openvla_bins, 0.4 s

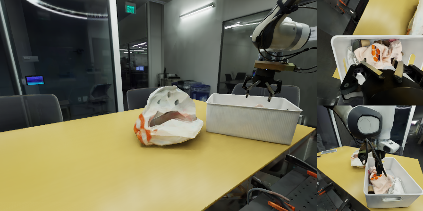R 469 -26 740, -9 95 30, -90 -21 39, 85. Camera 341, -1 -97 -25

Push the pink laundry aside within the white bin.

129 164 138 129 130 128 255
